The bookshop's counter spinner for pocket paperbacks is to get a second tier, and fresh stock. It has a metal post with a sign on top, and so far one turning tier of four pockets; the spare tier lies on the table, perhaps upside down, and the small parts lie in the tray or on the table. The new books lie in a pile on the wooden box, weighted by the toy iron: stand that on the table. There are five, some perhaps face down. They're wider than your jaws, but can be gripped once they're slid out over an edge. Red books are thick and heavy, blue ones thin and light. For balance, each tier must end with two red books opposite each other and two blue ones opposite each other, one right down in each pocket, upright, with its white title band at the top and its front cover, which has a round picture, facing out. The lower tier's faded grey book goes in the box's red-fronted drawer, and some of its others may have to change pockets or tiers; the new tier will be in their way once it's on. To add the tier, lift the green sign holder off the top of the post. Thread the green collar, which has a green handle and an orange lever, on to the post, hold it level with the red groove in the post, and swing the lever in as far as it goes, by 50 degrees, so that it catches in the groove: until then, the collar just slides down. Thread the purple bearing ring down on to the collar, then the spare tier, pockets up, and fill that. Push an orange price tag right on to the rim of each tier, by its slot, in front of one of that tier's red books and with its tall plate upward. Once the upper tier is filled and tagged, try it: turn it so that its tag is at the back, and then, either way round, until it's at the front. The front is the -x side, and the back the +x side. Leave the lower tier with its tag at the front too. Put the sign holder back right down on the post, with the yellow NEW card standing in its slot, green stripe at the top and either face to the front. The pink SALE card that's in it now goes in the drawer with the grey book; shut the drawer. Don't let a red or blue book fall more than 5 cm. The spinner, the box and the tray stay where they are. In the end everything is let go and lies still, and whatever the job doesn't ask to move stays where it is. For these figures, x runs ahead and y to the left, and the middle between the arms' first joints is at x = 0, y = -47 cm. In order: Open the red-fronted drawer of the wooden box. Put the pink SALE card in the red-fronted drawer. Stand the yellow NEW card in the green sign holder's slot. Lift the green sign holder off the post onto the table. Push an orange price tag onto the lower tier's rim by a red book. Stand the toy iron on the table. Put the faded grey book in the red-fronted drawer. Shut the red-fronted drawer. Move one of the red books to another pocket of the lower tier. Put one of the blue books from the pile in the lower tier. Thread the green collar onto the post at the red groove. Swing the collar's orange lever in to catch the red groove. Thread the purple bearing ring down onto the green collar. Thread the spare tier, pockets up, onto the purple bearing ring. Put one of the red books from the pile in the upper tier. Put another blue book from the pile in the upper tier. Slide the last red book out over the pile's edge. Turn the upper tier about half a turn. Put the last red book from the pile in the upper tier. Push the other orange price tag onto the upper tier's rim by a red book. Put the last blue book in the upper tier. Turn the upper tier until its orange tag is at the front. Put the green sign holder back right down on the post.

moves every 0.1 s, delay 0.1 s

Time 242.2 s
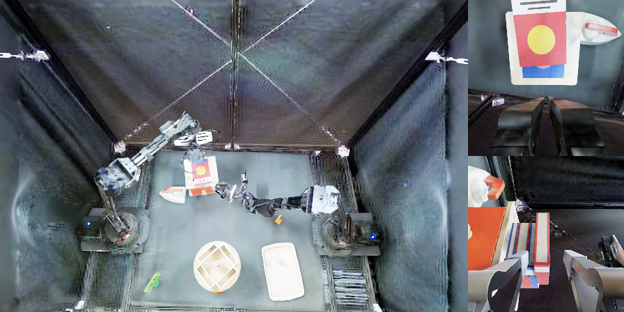C563 R481773352410500544500400500036 L466761387501600497599500514000

L504502500
L503501500
hold
hold
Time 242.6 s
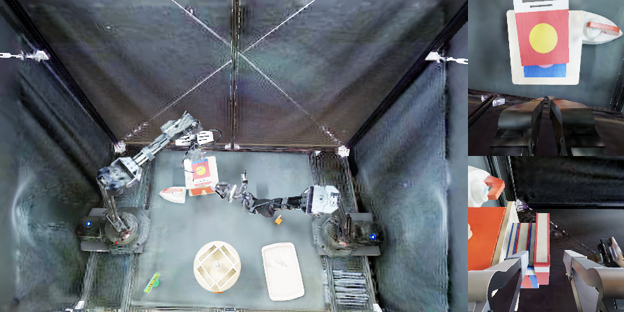C563 R481773352410500544500400500036 L466762388500600496599500514000

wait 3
R496499506500497500500
R493499511500494500500
R494500514501496500500
R493503515
